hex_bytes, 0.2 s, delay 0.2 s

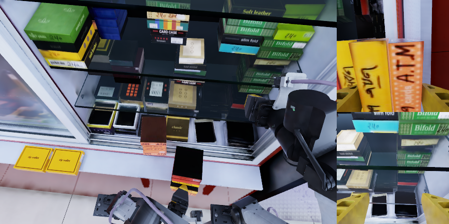R 260 408 305, 8 40 91, 100 -1 -8, 61. L 66 819 161, 37 12 92, -6 99 -10, 60. Camera 871, 1 84 54, 100 -1 0

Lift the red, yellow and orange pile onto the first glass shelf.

8008008008008008005D08286B57F97F283F7D9C94
